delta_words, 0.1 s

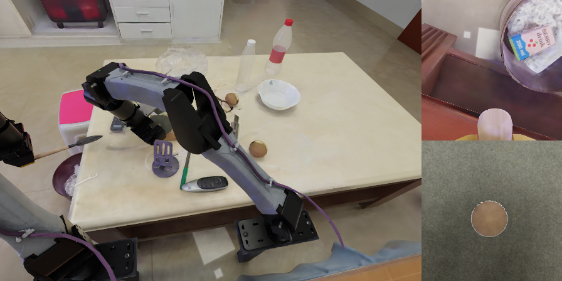R -164 524 437, 27 92 29, 76 -1 -65, 93. L -474 517 307, -2 100 -2, -55 1 84, 12. Camera 565, 6 79 61, 100 -7 0

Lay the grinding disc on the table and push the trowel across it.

R right 1 up 1 away 1 tipaway 0 close 8 L right 0 tipaway 0 close 12
